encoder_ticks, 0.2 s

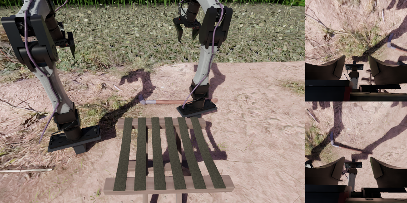R joints -11 86 109 -87 -4 -9, 275 -356 388, 45 -1 -89, -2 -100 0, 87. L joints -1 86 100 -78 1 -2, 302 303 352, 44 -2 -90, 2 -100 3, 81. Camera -545 139 623, 76 -27 -59, -33 -94 0
1923,3025,3292,1055,1997,1946,87,2041,3031,3191,1160,2059,2021,81

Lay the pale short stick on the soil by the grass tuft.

1923,3025,3292,1055,1997,1946,87,1947,3086,3137,1313,1984,1851,75
